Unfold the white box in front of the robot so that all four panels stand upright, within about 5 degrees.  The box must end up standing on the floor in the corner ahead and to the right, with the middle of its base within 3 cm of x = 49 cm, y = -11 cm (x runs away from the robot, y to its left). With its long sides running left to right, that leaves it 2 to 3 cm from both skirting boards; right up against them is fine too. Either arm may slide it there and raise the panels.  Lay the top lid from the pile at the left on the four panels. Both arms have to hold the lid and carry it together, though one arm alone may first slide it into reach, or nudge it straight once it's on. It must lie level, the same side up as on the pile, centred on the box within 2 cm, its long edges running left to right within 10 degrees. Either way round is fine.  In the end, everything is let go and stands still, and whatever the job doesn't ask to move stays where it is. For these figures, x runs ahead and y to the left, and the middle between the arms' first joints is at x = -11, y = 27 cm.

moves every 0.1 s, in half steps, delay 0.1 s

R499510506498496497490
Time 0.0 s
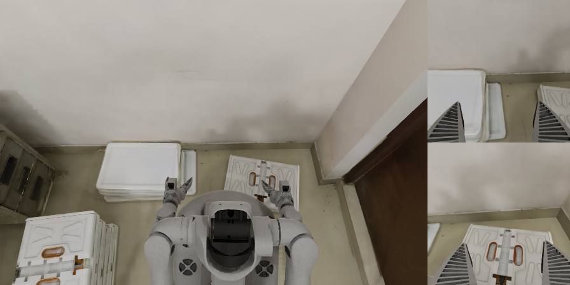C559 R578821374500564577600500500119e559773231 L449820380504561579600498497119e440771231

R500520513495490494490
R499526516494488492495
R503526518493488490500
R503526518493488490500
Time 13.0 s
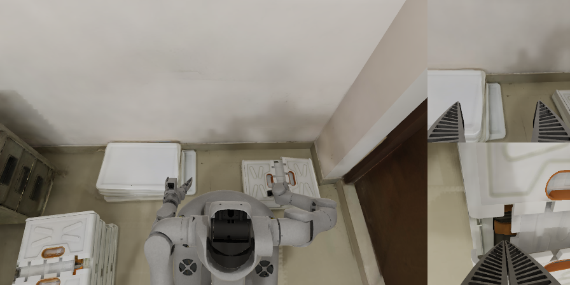C559 R615905383536592518493483598000e615776310 L449820380504561579600498497119e440771231

R521472504501500494500
R522470503501500494500
R524470505
R525470504502502493500
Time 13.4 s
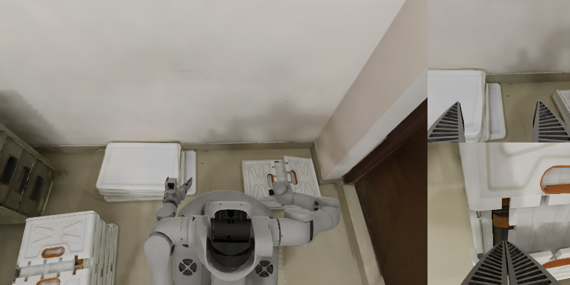C559 R618900384538591519493483598000e617773310 L449820380504561579600498497119e440771231

R525470504502502493500
R522472503501502494500
R524472505
R524474505501502494500
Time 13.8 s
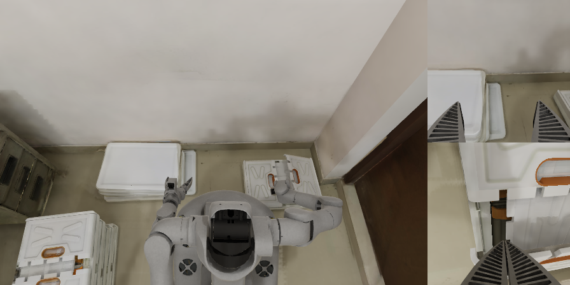C559 R621895384541589519492483598000e619771310 L449820380504561579600498497119e440771231

R524472505e510494490
R522472503e513492488
R520476497
R519478496500500497500
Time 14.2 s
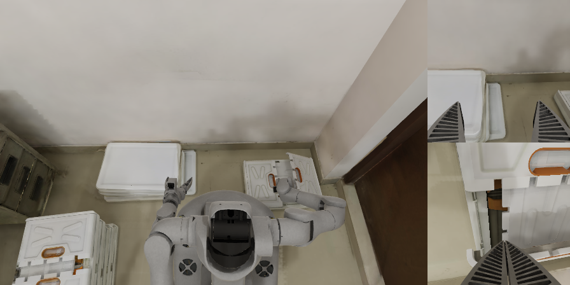C559 R625890384543588519492483598000e621769309 L449820380504561579600498497119e440771231

R520474503
R521472504
R517480502
R515482504
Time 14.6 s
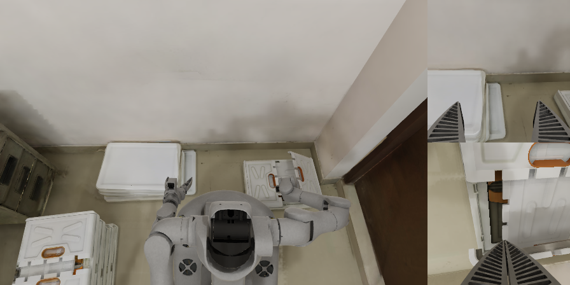C559 R628887385544588519492483598000e624766308 L449820380504561579600498497119e440771231

R516478505
R520474507
R522472509
R520472507
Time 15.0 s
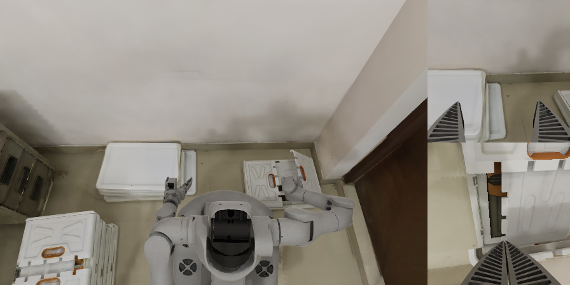C559 R632882385544588519492483598000e626763307 L449820380504561579600498497119e440771231

R519472508
R516478508
R516480511
R518478514
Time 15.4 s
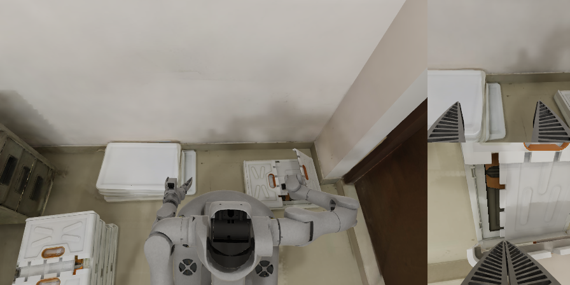C559 R635879385544588519492483598000e629760306 L449820380504561579600498497119e440771231

R520476517
R522478516
R521478514
R522478516
